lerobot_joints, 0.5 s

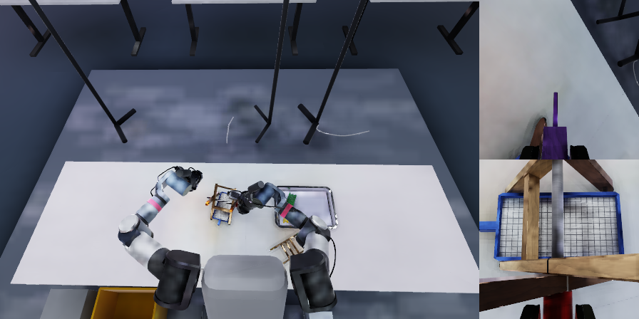R joints -61 -29 42 -84 -57 66 -115, 396 30 116, 12 49 -86, 97 -25 -1, 22. L joints -56 65 -37 -91 61 56 4, 508 261 189, 49 -19 -85, 64 -59 49, 17. Camera -103 4 1400, 53 2 -85, 2 -100 -1
{"right_j1.pos": -60.8, "right_j2.pos": -28.9, "right_j3.pos": 42.1, "right_j4.pos": -84.1, "right_j5.pos": -57.1, "right_j6.pos": 65.6, "right_j7.pos": -115.1, "right_grip.pos": 48, "left_j1.pos": -56.2, "left_j2.pos": 65.3, "left_j3.pos": -36.8, "left_j4.pos": -90.7, "left_j5.pos": 61.3, "left_j6.pos": 55.5, "left_j7.pos": 4.0, "left_grip.pos": 38}

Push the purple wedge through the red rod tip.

{"right_j1.pos": -60.8, "right_j2.pos": -28.9, "right_j3.pos": 42.1, "right_j4.pos": -84.1, "right_j5.pos": -57.1, "right_j6.pos": 65.6, "right_j7.pos": -115.1, "right_grip.pos": 0, "left_j1.pos": -63.6, "left_j2.pos": 50.8, "left_j3.pos": -23.5, "left_j4.pos": -67.8, "left_j5.pos": 71.8, "left_j6.pos": 83.8, "left_j7.pos": 1.9, "left_grip.pos": 0}
